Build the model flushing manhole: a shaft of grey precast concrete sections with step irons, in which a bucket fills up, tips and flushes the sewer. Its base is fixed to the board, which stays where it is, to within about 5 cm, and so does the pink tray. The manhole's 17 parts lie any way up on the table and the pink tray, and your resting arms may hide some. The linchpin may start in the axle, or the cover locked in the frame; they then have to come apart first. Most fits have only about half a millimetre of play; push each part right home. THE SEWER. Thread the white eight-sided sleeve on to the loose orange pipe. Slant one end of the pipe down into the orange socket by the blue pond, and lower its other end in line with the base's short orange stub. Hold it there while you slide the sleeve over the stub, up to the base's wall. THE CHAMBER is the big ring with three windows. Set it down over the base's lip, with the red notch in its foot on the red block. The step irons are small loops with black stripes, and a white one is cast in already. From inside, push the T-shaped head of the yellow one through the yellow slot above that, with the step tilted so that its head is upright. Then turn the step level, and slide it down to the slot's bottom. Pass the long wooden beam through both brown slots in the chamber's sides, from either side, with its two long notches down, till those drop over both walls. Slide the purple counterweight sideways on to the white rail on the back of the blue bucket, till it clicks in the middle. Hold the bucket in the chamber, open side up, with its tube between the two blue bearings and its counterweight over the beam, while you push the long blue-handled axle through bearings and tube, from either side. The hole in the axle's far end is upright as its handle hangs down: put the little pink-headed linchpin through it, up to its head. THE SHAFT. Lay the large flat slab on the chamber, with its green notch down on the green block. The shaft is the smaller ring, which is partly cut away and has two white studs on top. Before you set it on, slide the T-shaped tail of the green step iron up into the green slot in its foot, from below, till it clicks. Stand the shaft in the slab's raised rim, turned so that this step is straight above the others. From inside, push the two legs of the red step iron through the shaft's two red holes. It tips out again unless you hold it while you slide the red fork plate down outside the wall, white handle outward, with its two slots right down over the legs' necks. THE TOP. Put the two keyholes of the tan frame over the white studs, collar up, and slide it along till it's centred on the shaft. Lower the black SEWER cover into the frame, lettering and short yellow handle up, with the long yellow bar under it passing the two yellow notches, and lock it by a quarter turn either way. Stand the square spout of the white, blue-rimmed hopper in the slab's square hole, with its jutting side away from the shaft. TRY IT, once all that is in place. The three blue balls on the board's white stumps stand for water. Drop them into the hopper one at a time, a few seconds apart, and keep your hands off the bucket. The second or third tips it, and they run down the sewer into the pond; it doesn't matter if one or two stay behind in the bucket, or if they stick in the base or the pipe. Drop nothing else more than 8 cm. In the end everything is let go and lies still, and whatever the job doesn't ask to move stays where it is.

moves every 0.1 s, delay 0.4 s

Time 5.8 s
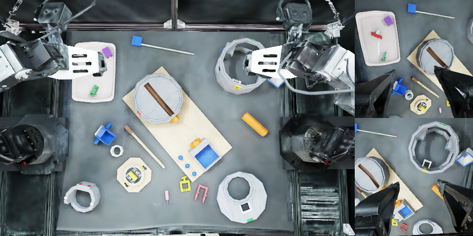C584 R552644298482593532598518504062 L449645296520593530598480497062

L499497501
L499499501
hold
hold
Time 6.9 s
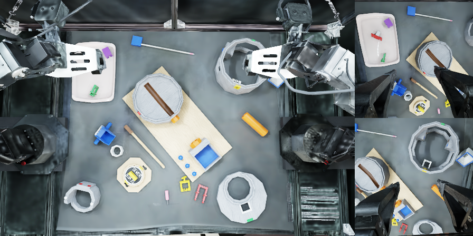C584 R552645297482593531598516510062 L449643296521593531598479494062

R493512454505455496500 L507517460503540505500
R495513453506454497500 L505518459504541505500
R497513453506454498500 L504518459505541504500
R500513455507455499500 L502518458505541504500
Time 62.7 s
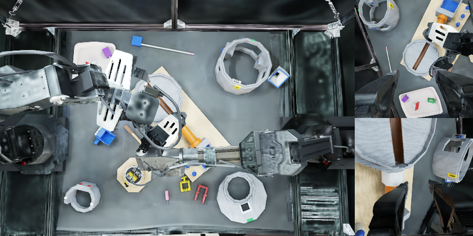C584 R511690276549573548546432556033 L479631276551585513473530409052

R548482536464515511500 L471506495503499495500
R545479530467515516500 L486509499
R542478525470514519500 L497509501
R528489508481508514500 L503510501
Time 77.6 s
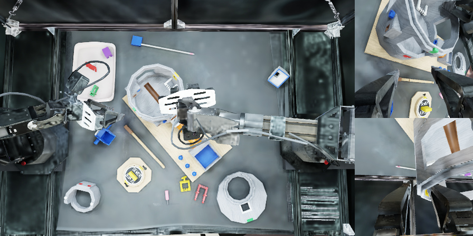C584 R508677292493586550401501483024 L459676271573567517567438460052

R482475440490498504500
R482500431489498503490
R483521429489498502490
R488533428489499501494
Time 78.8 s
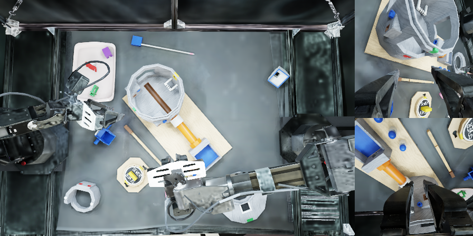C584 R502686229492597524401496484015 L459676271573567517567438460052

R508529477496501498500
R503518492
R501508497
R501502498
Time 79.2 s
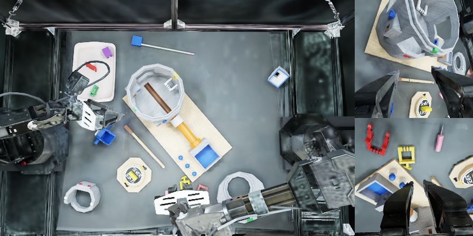C584 R508697211497599517401499486015 L459676271573567517567438460052

hold
hold
hold
hold
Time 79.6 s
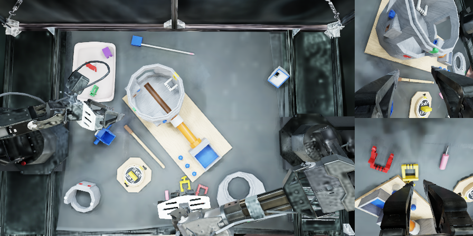C584 R509702209498599516401500486015 L459676271573567517567438460052

hold
hold
R499504502
R499510504
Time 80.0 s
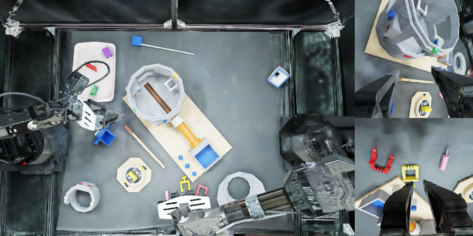C584 R509702209498599515401500487015 L459676271572567517567438460052

R499515504
R499516504
R499514504
R499511503
R500508504
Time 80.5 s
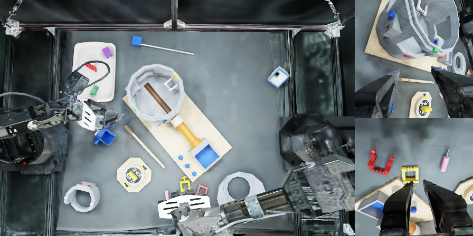C584 R509704209498599514401500487015 L459676271572567517567438460052

R500507504
R499508503
R499509503
R499509503
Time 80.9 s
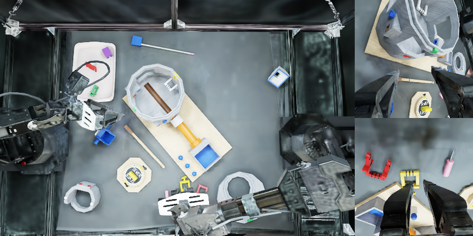C584 R508708210498599514401500487015 L459676271572567517567438460052

R500506503
R500503503
R500502503
R500502502
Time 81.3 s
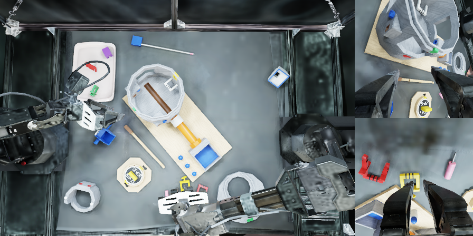C584 R508710210498599514401500487015 L459676271572567517567438460052

R499501502
R500501502
hold
hold
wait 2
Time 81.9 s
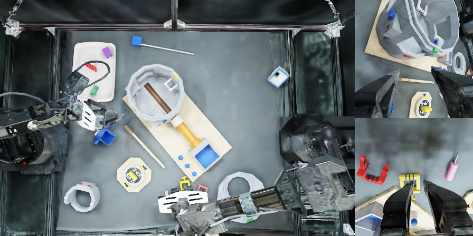C584 R508711210498599515401500487015 L459676271572567517567438460052

R500501500500500500485
R500500500500500501485
hold
hold
hold
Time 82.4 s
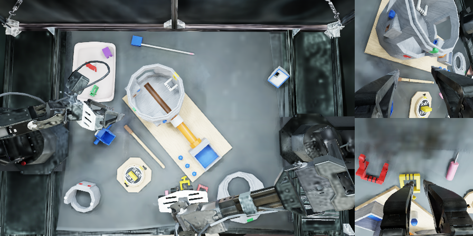C584 R508711211498599515401500487004 L459676271572567517567438460052

hold
hold
hold
hold
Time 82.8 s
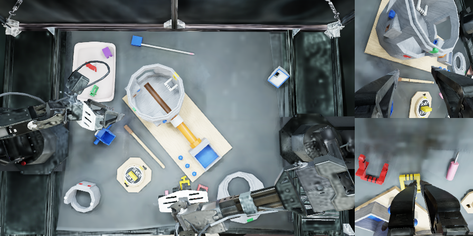C584 R508711211498599515401500487003 L459676271572567517567438460052

hold
R500496500
R499493500
R496484502500500502497
R494475503
R477460515499501510497
R461448526499503517497
R449443538499504523497
R447442542500504524497
R450441544501503524497
R452440544501503525497
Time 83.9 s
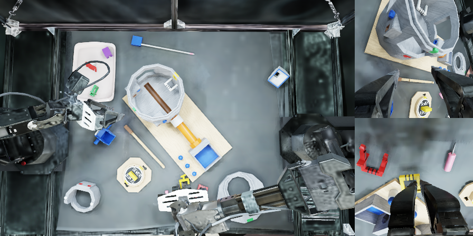C584 R504704215492598516401494489003 L459676271572567517567438460052

R457437546502503524497
R460434547503503524497
R465432548504503524497
R468429549505502524497
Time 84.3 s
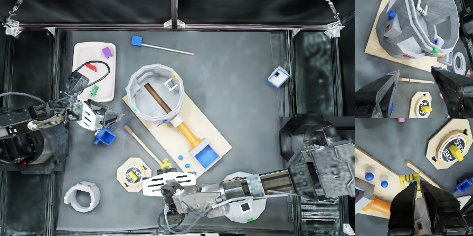C584 R488690231469593518405470494003 L459676271572567517567438460052

R473428549506503523497
R477426549506503523497
R487439553504509521497
R496451558501515519497
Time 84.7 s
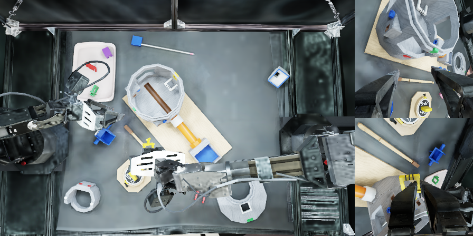C584 R476673248449583523415448495003 L459676271572567517567438460052

R511487555495524513497
R523518550490530508497
R531535545488534506497
R535538543488535507497
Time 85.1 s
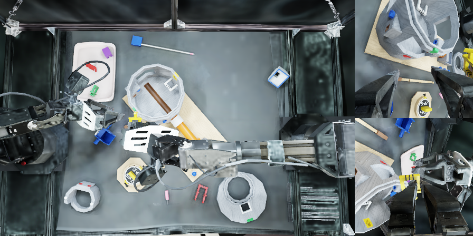C584 R471656267435568534428431501003 L459676271572567517567438460052

R535532539491529506497
R533526535494523505497
R525512525497514504497
R517501517500506503497
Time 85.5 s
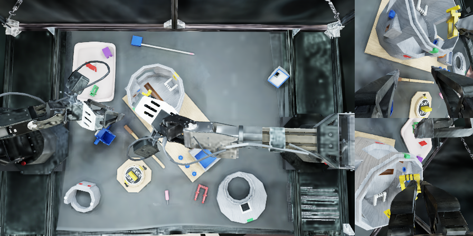C584 R481667284447569549443428540003 L459676271572567517567438460052

R507491508501502503497
R501490503
R498490500
R499490500
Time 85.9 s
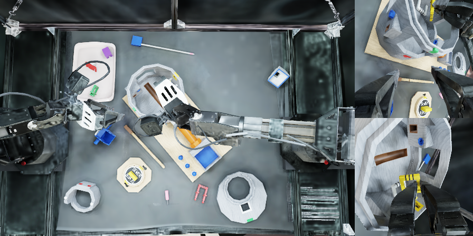C584 R492677294457571556455430555003 L459676271572567517567438460052

R499490500
R499491500
R499493499
R499495500
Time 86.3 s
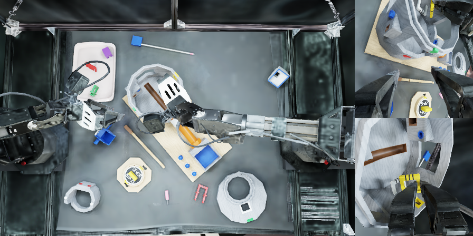C584 R492677294457571556456429555003 L459676271572567517567438460052

R499497500
R499498499
R499499499
hold
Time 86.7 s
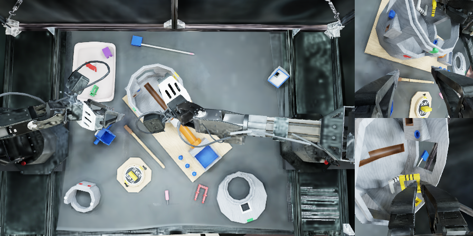C584 R492675294456570556457428555003 L459676271572567517567438460052

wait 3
R500499501499500501497
R501499502498501501497
R502499502497502502497
R503499504498502502497
R504500505
R504501505
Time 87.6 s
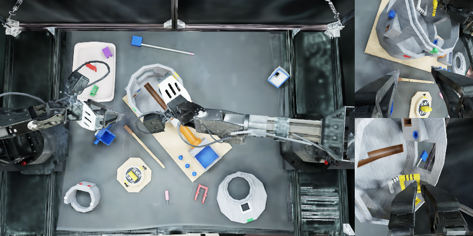C584 R492674294455570556458428555003 L459676271572567517567438460052

R504503504
R504503504
R504503503
R504502504
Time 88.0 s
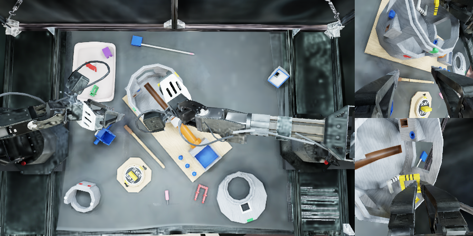C584 R492673295454569555460428557003 L459676271572567517567438460052

R504502504
R504503504
R503502503
R503502503
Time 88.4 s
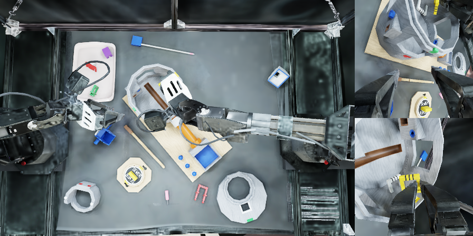C584 R493674295454570555460428557003 L459676271572567517567438460052

R502503502
R503503503
R502503502
R501502501
R501501502
R501501502
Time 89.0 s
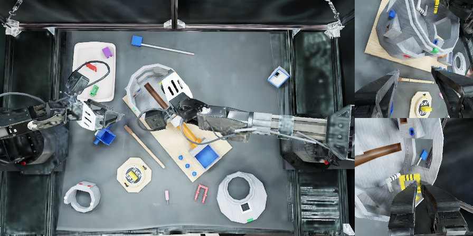C584 R493674296454570555460428557003 L459676271572567517567438460052

R501501502
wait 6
R500501500
R500501501
hold
R501501501
R501502502
R502502502500501500497
R502502502500502500497
R502503502
hold
hold
R498501498
